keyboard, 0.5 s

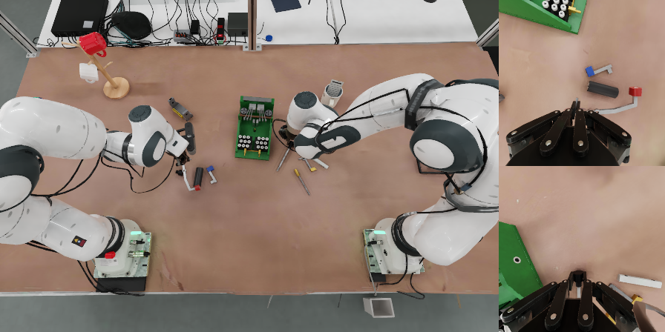R 178 1030 492, 3 100 5, 88 0 -47, 24. L -274 984 401, 15 99 -2, 17 -4 -98, 5. Camera 1054, -1 94 35, 100 1 0

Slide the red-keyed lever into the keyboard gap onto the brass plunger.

R> f1 w1 x20 L> x5
